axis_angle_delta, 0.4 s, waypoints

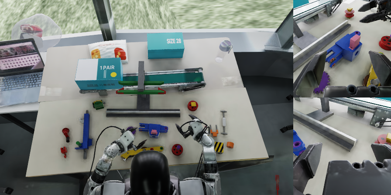R 328 -173 61, 79 51 -34, 55 -83 5, 80. L 252 45 101, 56 -74 -37, -81 -59 -4, 68. Camera -30 8 1063, 45 0 -90, -3 -100 -2

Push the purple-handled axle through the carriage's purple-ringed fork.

right position: 0.2 0.0 1.6; rotation: -0.49 -0.70 0.53 4.6; gripper: 7.8
left position: -2.5 -5.2 0.2; rotation: 0.25 0.14 -0.96 14.4; gripper: 4.2
